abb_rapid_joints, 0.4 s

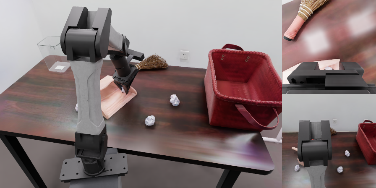R joints -16 106 68 -32 9 24, 352 -112 25, 29 -25 -92, -66 -75 0, 17. Camera -345 -101 550, 78 -10 -62, -12 -99 0
MoveAbsJ [-16.1,105.8,67.9,-31.7,9.4,23.7], vmax, fine, tool0;
g_MoveTo 16.8;

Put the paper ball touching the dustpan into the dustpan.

MoveAbsJ [-15.0,106.0,68.1,-31.6,10.9,25.2], vmax, fine, tool0;
g_MoveTo 0.0;
